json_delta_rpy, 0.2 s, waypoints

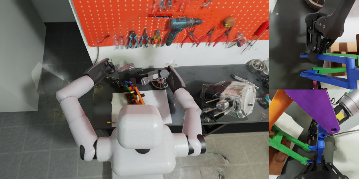R 530 26 95, 7 90 -43, 73 25 63, 10. L 502 105 57, -3 -25 -97, -94 -32 11, 9. Camera -117 42 1152, 47 -3 -88, -5 -100 1

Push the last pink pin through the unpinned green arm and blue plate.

{"right": {"position": {"x": 0.0, "y": -0.1, "z": -0.2}, "rotation": {"roll": 0.1, "pitch": 0.1, "yaw": 0.0}, "grip": 0.00}, "left": {"position": {"x": 0.8, "y": -3.5, "z": 0.1}, "rotation": {"roll": 0.0, "pitch": -0.2, "yaw": -0.2}, "grip": 0.00}}
